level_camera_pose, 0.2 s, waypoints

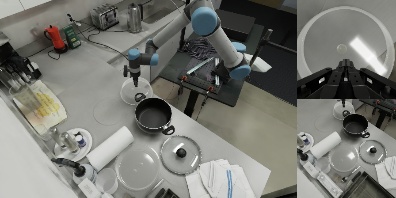R -94 967 886, 0 100 0, -5 0 100, 1. Camera 1048, 0 79 61, 100 0 0
R477742472500600500495500600001

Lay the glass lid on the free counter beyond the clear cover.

R477737470500600500494500600041
